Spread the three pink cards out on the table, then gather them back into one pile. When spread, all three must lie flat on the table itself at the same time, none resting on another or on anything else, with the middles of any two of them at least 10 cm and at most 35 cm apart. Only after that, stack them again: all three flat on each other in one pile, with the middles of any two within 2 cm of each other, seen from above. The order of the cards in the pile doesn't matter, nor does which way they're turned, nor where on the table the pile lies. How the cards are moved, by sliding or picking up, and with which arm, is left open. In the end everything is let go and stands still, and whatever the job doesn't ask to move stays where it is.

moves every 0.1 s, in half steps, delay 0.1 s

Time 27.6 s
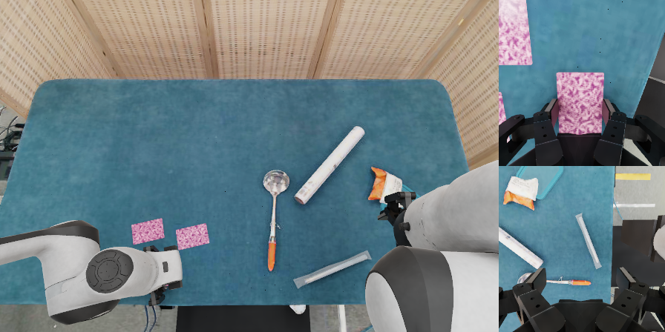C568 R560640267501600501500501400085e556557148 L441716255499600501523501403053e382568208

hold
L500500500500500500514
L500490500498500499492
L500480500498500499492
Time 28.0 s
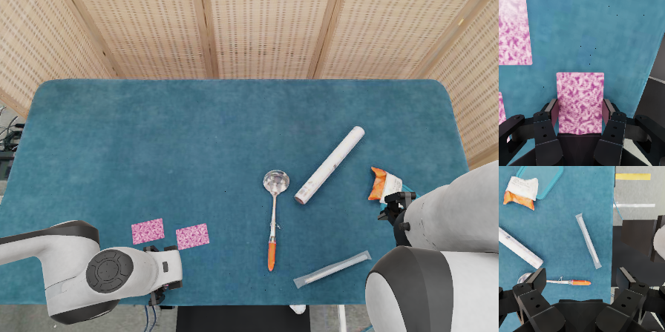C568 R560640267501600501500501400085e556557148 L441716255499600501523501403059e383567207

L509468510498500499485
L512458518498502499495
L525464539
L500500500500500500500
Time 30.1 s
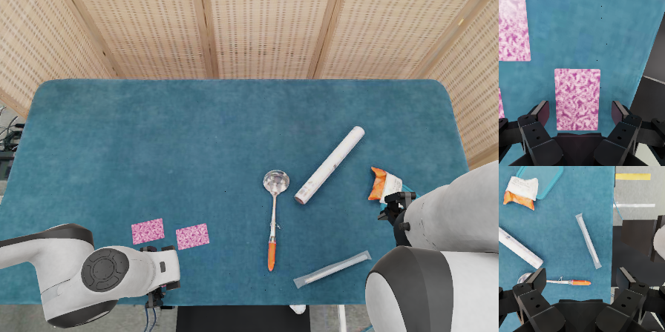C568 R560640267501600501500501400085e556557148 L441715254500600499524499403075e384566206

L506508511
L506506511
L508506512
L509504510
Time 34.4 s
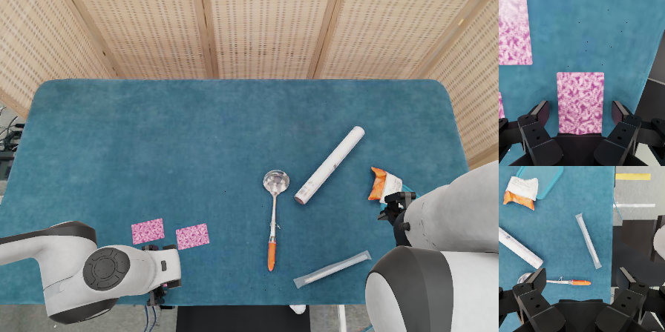C568 R560640267501600501500501400085e556557148 L441716255501600500524500403075e382568208

hold
hold
hold
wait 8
L502500501500500500468
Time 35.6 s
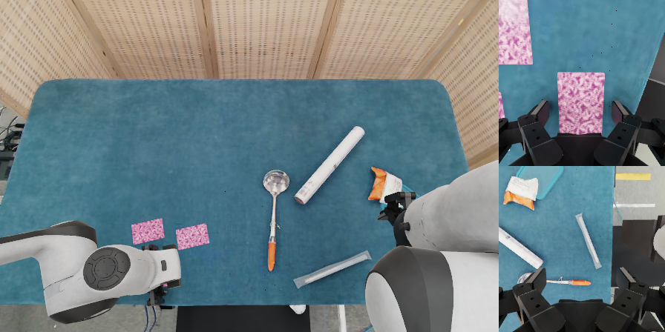C568 R560640267501600501500501400085e556557148 L441716255501600500524500403075e382568208

L502500501500500500468
L500500500500500500472
L500500500500500500482
L500500500500500500491
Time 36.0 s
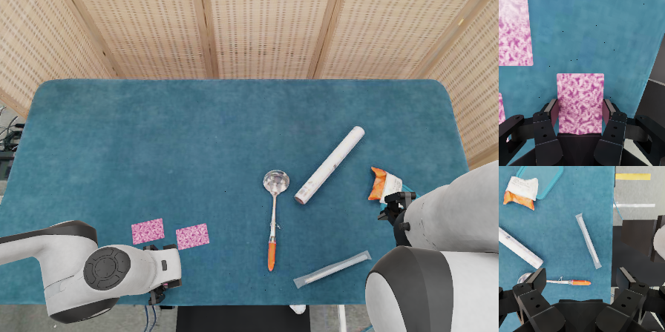C568 R560640267501600501500501400085e556557148 L442716255501600500524500403052e382568208

L498496499500500500492
L498496499500500500492
L498496499
L498496499
L498496499
L498496499
L499496497
L497498497
L498498495
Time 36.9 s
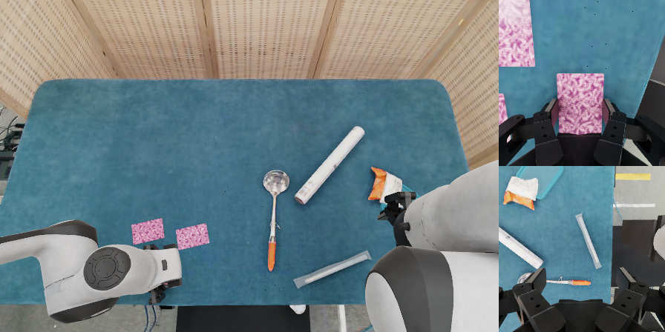C568 R560640267501600501500501400085e556557148 L442716256501600501524501403052e382568208

L499500493
L499500493
L501500494
L500500496
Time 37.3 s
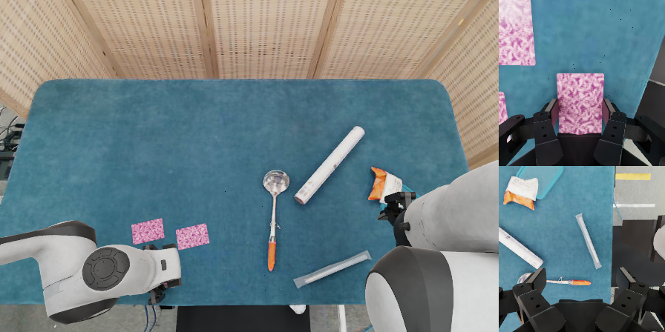C568 R560640267501600501500501400085e556557148 L442715255501600501524500403052e382568207

hold
hold
hold
hold
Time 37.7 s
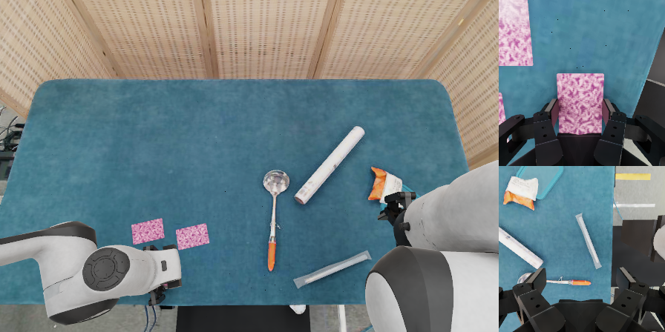C568 R560640267501600501500501400085e556557148 L442715255501600500524500403052e382567207

hold
hold
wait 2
L502490501
L502480501
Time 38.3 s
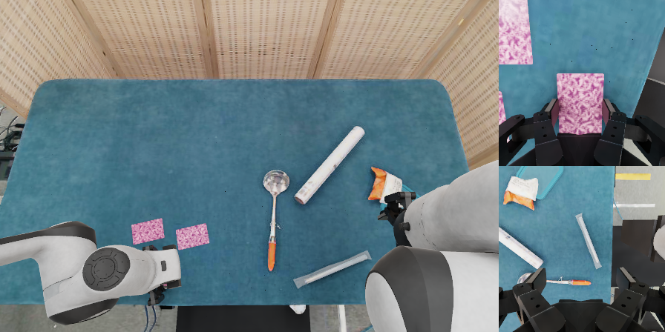C568 R560640267501600501500501400085e556557148 L441715255501600500524500403052e383567207

L508468512
L513462521
L528466542
L539474560
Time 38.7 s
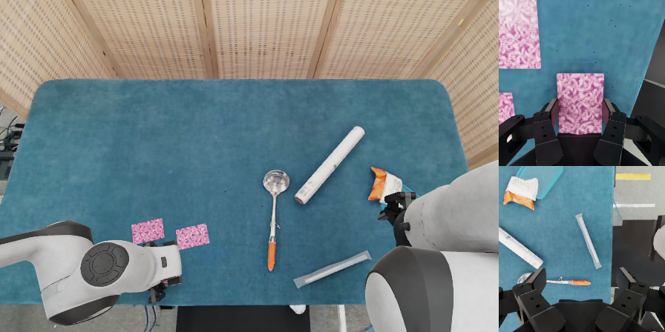C568 R560640267501600501500501400085e556557148 L444710257502600500524500403052e385565205

L533484555
L539492567
L546496574
L547500573e485538576
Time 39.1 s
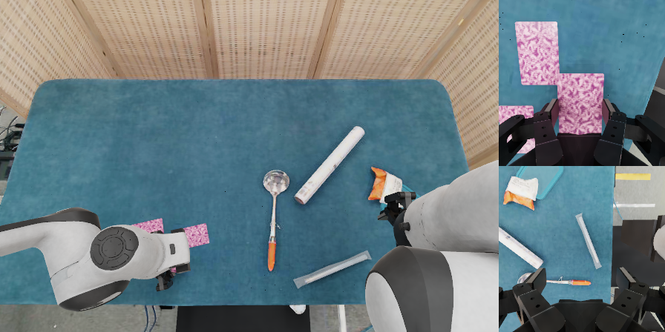C568 R560640267501600501500501400085e556557148 L449708265502600501523501403052e387565210

L551504574e482546582
L549508569
L546512561496494498490
L536512544496494498490
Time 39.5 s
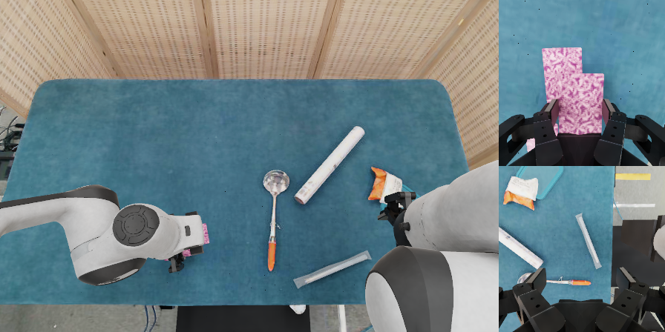C568 R560640267501600501500501400085e556557148 L455707275501600502521502402053e388567219

L529518534496492498490
L525520528494494499490
L522524525494494499490
L518520519496494500490
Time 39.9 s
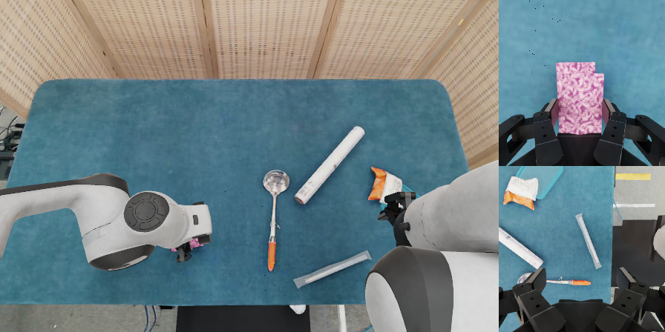C568 R560640267501600501500501400085e556557148 L458708280501600502522502402053e388570224

L515520511496494500490
L510522507496494500490
L507526503496494500490
L507528503
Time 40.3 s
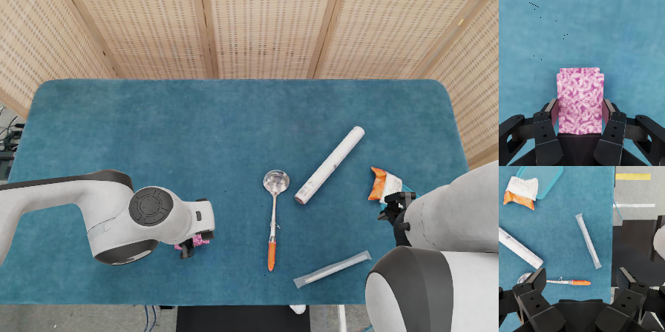C568 R560640267501600501500501400085e556557148 L459709281502600501523501403053e388571226

L509528504
L508528506
L508524506
L508524508
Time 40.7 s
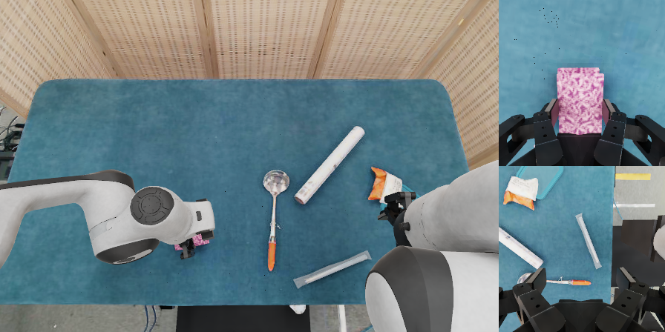C568 R560640267501600501500501400085e556557148 L459711280502600500523500403053e388572228

L508522508
L508520508
L508518506
L508516506
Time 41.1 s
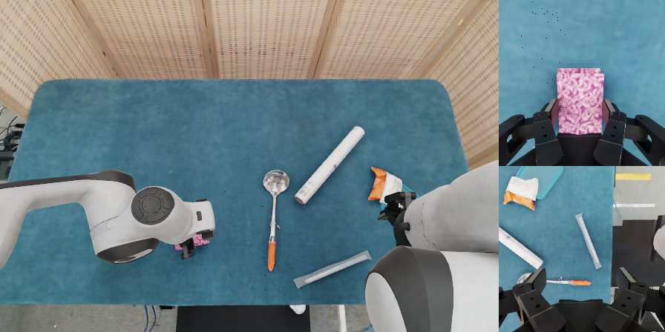C568 R560640267501600501500501400085e556557148 L459712281502600500523499403053e388573229

L508516506
L507514505
L506510502
L504506502
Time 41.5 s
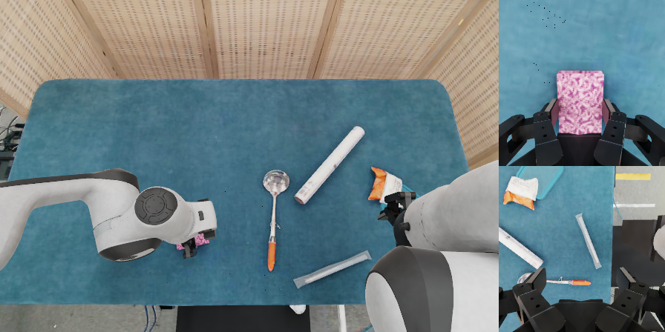C568 R560640267501600501500501400085e556557148 L460714281501600500524500403053e387575231

hold
hold
hold
L496498500
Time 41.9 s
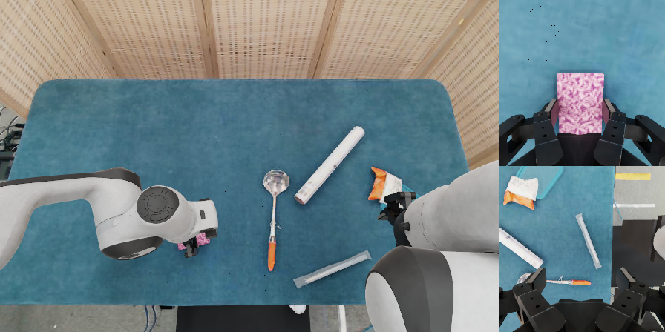C568 R560640267501600501500501400085e556557148 L460714281502600499525499403053e386577232

L496498498
L496498500
L496498498
L496498498
L496498498
L496498498
L496498498
L496498498
L496498498
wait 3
